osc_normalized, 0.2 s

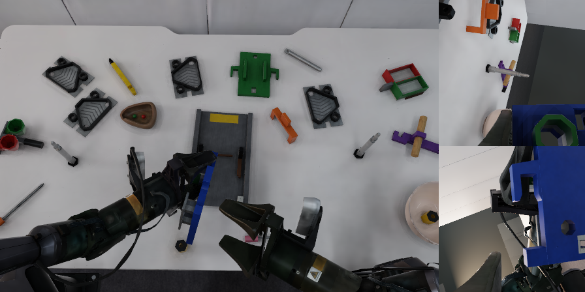R 97 -16 288, 52 83 -20, -36 0 -93, 99. L 210 27 225, 55 -79 -28, 26 -16 95, 88. Camera -1 1 858, 38 0 -92, -1 -100 0

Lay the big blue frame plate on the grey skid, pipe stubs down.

[0.005, 0.008, -0.003, 0.003, -0.003, -0.002, -1.00, -0.017, -0.005, 0.012, -0.036, 0.048, 0.012, 0.06]
